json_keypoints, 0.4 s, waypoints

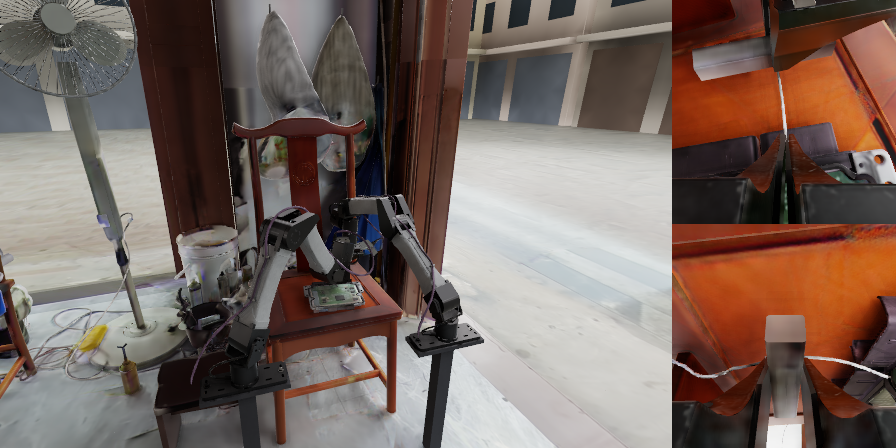R 459 -108 465, -3 6 -100, -100 8 4, 20. L 378 -82 475, 90 -28 -33, -31 -95 -1, 1. Camera -738 280 1094, 90 -28 -34, -30 -95 0
{"right": {"points": [462.6, -114.6, 585.2, 478.7, -109.1, 464.8, 438.9, -106.1, 466.2]}, "left": {"points": [270.0, -47.7, 514.3, 374.8, -91.8, 474.5, 381.2, -71.8, 474.8]}}

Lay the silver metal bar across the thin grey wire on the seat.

{"right": {"points": [464.1, -112.2, 569.1, 477.3, -112.9, 448.9, 448.1, -110.7, 449.3]}, "left": {"points": [270.0, -47.1, 513.9, 375.0, -91.5, 474.9, 381.2, -72.4, 475.1]}}
